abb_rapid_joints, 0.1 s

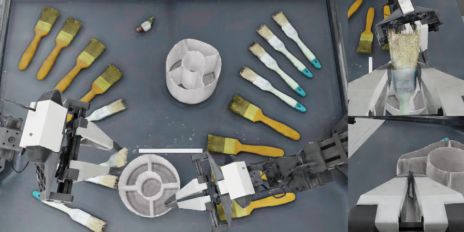R joints 13 23 47 0 -64 -1, -119 1 112, -25 96 -13, 97 26 0, 0. L joints -10 -28 44 8 15 -13, -57 95 259, -12 -85 -52, -99 9 8, 25. Camera -148 -4 822, 28 0 -96, -1 -100 0
T_ROB_R: MoveAbsJ [12.6,22.8,47.4,-0.1,-63.8,-0.7], vmax, fine, tool0;
T_ROB_R: g_MoveTo 0.0;
T_ROB_L: MoveAbsJ [-9.8,-27.6,44.0,8.5,15.0,-13.4], vmax, fine, tool0;
T_ROB_L: g_MoveTo 25.4;

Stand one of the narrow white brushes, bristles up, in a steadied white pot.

T_ROB_R: MoveAbsJ [12.5,24.6,48.7,-0.2,-62.3,-0.5], vmax, fine, tool0;
T_ROB_L: MoveAbsJ [-9.8,-22.3,44.4,8.7,1.6,-14.1], vmax, fine, tool0;
T_ROB_L: g_MoveTo 0.0;
